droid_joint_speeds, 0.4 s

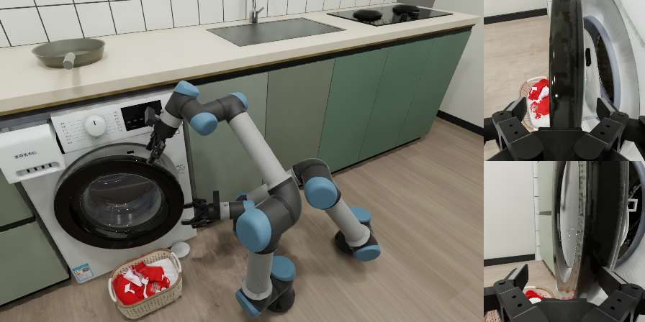R joints -129 -53 92 -219 -82 0, 367 486 375, 50 87 0, 87 -50 0, 85. L joints -175 -92 56 -70 -59 -60, 431 552 668, 20 54 -82, 94 -35 1, 85. Camera -492 804 1295, 65 -47 -59, -59 -81 0

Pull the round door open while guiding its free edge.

[0.00, 0.00, 0.00, 0.00, 0.00, 0.00, 0.00, 0.00, 0.00, 0.00, -0.01, 0.00, 0.00, 0.00]
